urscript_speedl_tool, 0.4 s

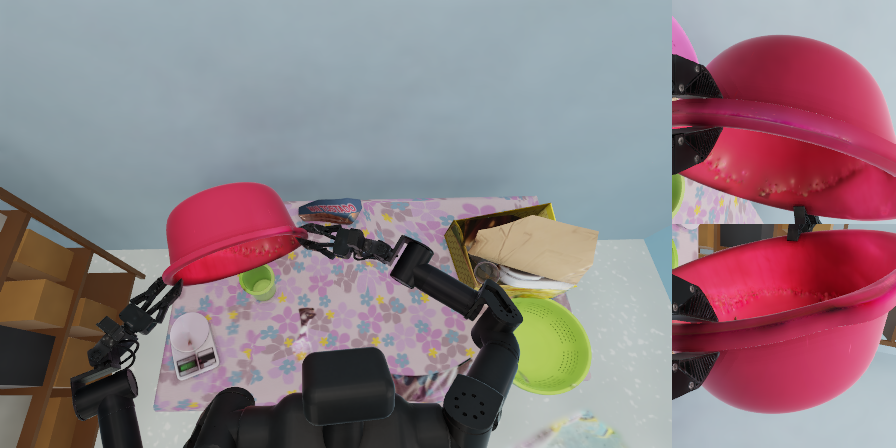R -123 975 439, -95 12 28, 26 -19 95, 26. L -483 981 300, 52 13 85, 82 19 -53, 24. Camera 1370, -2 90 44, 100 2 0

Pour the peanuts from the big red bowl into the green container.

speedl(in_tool([-0.004, -0.029, -0.020, -0.03, 0.12, -0.16]), a=5) # right
rq_move(255) # right
speedl(in_tool([-0.006, 0.030, -0.020, 0.03, 0.12, 0.16]), a=5) # left
rq_move(255) # left
